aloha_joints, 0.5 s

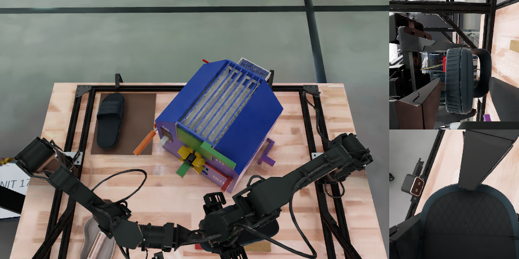R joints 29 109 101 -52 0 12, -225 -39 197, -24 45 -86, 95 31 -10, 69. L joints -37 107 55 46 -34 86, -233 -2 201, -6 -99 -9, -1 9 -100, 44. Camera -299 -2 1020, 43 1 -90, 1 -100 -1
[-0.648, 1.864, 0.966, 0.803, -0.595, 1.500, 0.55, 0.514, 1.906, 1.764, -0.901, 0.004, 0.203, 0.86]

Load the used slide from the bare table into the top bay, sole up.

[-0.633, 1.892, 1.005, 0.797, -0.580, 1.503, 0.56, 0.514, 1.906, 1.764, -0.901, 0.004, 0.203, 0.69]
